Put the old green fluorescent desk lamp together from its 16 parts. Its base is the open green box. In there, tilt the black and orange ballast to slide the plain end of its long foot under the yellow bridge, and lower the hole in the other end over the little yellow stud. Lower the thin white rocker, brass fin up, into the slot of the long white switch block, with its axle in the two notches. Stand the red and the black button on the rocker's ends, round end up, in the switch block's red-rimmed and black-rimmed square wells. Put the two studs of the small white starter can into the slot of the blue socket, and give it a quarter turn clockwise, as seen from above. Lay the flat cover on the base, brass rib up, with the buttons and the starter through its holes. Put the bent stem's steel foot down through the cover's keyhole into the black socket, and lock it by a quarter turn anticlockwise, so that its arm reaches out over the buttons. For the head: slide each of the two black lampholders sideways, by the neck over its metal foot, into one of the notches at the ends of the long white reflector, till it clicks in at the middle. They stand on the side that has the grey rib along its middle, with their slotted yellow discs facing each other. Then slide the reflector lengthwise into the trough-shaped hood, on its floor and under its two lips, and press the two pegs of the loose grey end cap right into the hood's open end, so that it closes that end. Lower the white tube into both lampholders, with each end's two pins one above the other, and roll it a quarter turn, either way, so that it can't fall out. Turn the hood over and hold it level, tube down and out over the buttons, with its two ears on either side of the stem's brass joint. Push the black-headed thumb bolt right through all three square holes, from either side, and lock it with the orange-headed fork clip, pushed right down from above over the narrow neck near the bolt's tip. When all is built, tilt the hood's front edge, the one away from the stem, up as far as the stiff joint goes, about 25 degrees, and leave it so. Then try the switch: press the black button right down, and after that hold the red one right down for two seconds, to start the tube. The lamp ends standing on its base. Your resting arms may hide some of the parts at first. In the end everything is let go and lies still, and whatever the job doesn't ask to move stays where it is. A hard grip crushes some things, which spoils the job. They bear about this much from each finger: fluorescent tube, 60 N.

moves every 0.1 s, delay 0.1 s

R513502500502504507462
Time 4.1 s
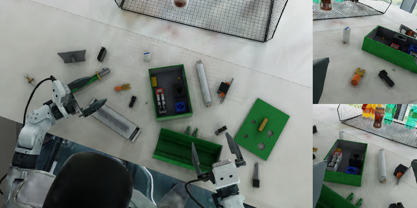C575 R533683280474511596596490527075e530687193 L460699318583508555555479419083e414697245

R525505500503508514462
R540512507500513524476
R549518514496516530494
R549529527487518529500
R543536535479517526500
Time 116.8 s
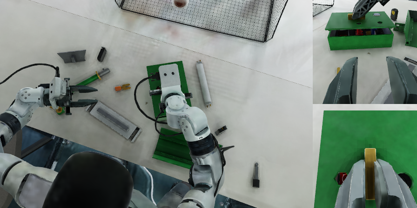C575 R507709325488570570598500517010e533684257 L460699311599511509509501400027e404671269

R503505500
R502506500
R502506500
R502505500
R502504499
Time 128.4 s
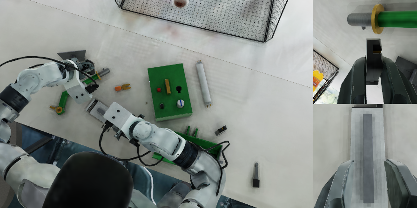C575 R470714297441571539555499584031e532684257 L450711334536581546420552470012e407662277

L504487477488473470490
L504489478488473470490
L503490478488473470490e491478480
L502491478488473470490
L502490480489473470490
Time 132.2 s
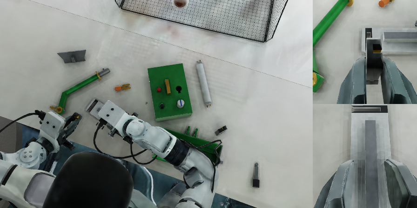C575 R465720300441570540555500583031e528686259 L443711299547550573584500446012e400650263

R495507504
R495507504
R497505502
R498503501
hold
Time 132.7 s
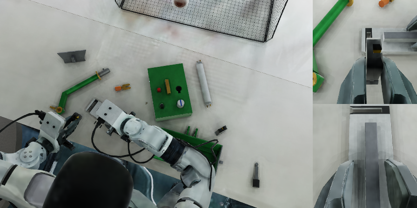C575 R463722301441570540555500583031e526686259 L443711299547550573584500446012e400650263

hold
hold
hold
R500500500500500500469
R500500500500500500469
R500500500500500500483
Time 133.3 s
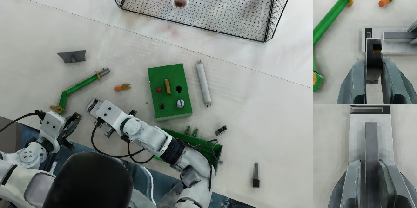C575 R463722301441570540555499584011e526686259 L443711299547550573584500446012e400650263

R500500500500500500489
R500500500500500501489
R500500500500500501489
hold
hold
hold
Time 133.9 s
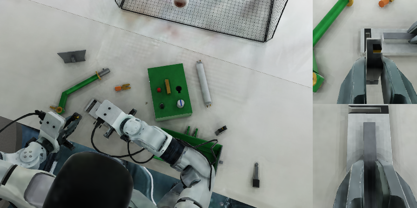C575 R462722301440570540555499584011e526686259 L444711299547550573584499446012e400652262

hold
L501509503
L501519506
L501523509
L501521509
L501512506
L499505504
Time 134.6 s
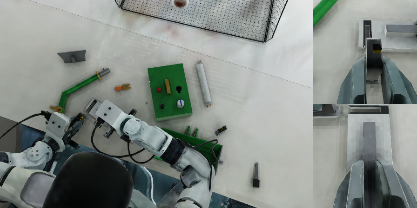C575 R462722301440570540555499584011e526686259 L445719301547550573585498447012e398658261

L499500503
L499499503
L499499503
L500499503
L500499503
hold
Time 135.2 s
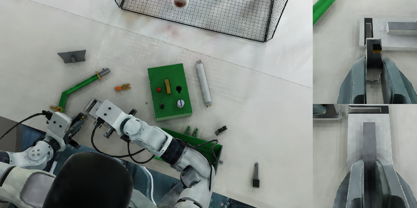C575 R462722301440570540555499584012e526686259 L445719301547550573584499446012e398659261

hold
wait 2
L500501501
L500502501
L501502502
L502503502
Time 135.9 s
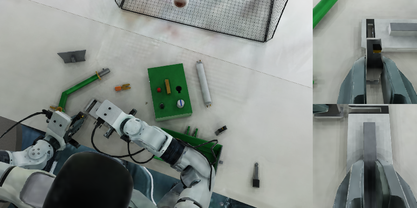C575 R462722301440570540555500584012e526686259 L445719302546550573584500446012e398659261

L502502502
L501501501
L501500501
L501500502
L502500502
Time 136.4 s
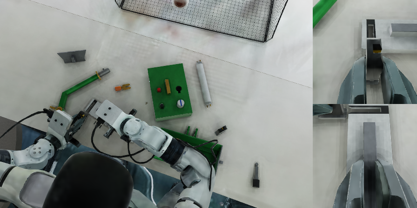C575 R462722301440570540555500584012e526686259 L445720303546550573584500446012e398660261

L501500502
L502500502
L503500501
L504500501
L504500501
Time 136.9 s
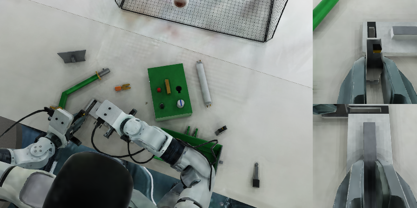C575 R462722301440570540555500584012e526686259 L446720304547550573584501446012e398660261

L504499501
L503499502
L502498502
L502497503
L503496502
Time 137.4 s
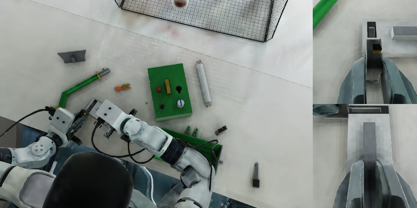C575 R463722301440570540555499584012e526686259 L446720304546551572584500446012e398660261

L504496502
L504496501
L505496501
L505496501
L504496502
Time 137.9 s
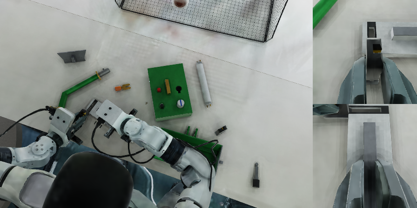C575 R463722301440570540555499583012e527686259 L446720304546552572584500446012e398660262

L504495503
L504495503
L503496504
L504496504
L504497504
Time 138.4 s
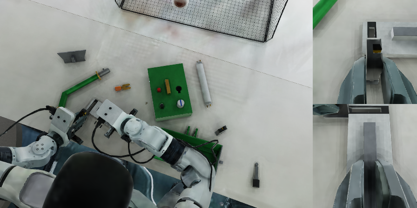C575 R463722301441570540555499583012e527686259 L446720304546552572584500446012e399660262

L504497504
L504497504
L504497504
L503497504
R498500499 L503497504
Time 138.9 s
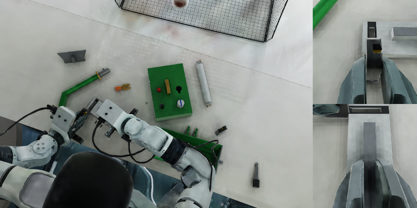C575 R463722302441570541556498583012e527686259 L447720305546552572584500446012e399660262

R498500499 L503497503
R498500499 L503497503
R498500498 L502497503
R498500498 L502497502
R498499498 L502498502
R498500498 L502498502
R498500498 L501498502
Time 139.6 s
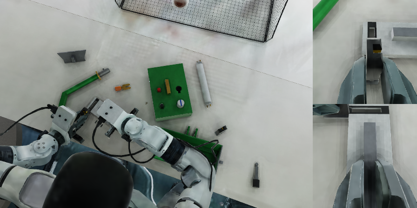C575 R464722302442570541556498583012e527686259 L447720305546551572584500446012e399660262

R498500498 L501498501
R498500498 L501498501
R498500498 L501498501
R498500498
R498500498
R498500498
R499500498 L499498498501501500490
R499500498 L498498496
R498500498 L497498494
L495500493
R507501507501503498490 L494503489499502501490
R509502508502504497490 L494503489
